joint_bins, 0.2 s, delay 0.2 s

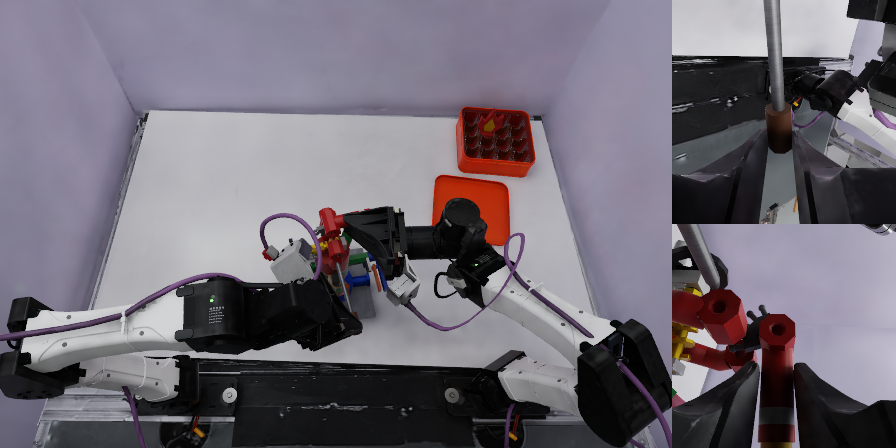R joints 30 68 36 29 -59 -92, 233 -14 285, -1 100 -4, 0 4 100, 24. L joints -82 65 68 -49 -20 -94, 67 -11 257, 43 -58 -69, 16 -70 69, 17. Camera -166 15 965, 51 0 -86, 0 -100 0

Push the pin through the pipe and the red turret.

128 128 128 128 128 128 0 127 128 128 128 128 128 0
